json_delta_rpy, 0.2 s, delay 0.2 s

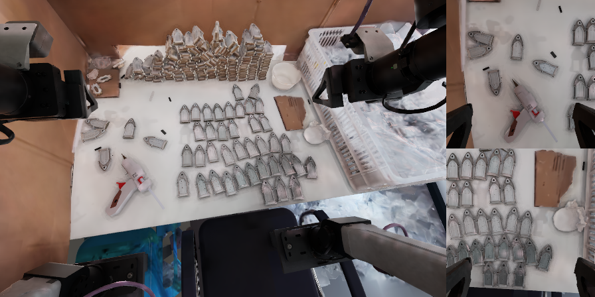R 280 -285 275, 39 4 -92, 4 -100 -3, 81. L 297 222 286, 45 0 -89, -1 -100 0, 81. Camera 72 -1 548, 40 -12 -91, -15 -99 6

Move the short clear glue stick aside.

{"right": {"position": {"x": 3.5, "y": 22.3, "z": -18.9}, "rotation": {"roll": -0.3, "pitch": 2.1, "yaw": 0.5}, "grip": 0.76}, "left": {"position": {"x": 20.6, "y": -5.2, "z": -19.3}, "rotation": {"roll": 0.1, "pitch": -0.1, "yaw": -1.1}, "grip": 0.75}}
